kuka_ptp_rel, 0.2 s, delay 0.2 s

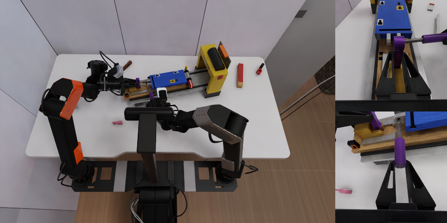R joints 63 107 -53 -19 -36 39, 286 9 99, 80 33 -50, 22 -94 -26, 16. L joints -15 112 -54 -30 -59 28, 372 86 115, 21 -94 -29, -98 -22 1, 12. Camera -178 -37 896, 46 -2 -89, -1 -100 2

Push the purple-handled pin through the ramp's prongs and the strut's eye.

R: GRIP(0.0)
L: PTP_REL {A1 0.11, A2 0.45, A3 0.31, A4 -1.02, A5 -0.25, A6 -0.02}
L: GRIP(0.0)
